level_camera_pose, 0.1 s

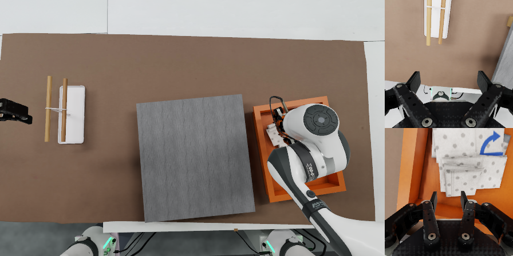R 336 788 69, 15 99 4, 37 -2 -93, 46. L -447 533 56, 5 98 -18, 99 -2 14, 88. Camera 884, 1 100 9, 100 -1 0
R584697267515599504537498407046 L388633264505598482599498514088

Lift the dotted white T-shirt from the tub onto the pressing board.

R584699267517598506537499407046
